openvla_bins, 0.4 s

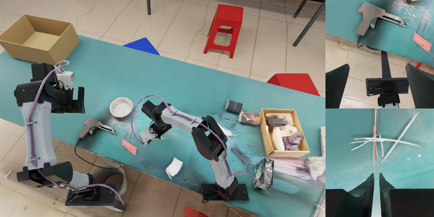R 15 113 1028, -2 49 87, -64 -67 36, 8. L -372 7 788, 2 7 100, 100 1 -2, 87. Camera 978, 0 -53 -85

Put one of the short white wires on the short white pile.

123 129 132 129 125 123 19 128 128 128 128 128 128 255
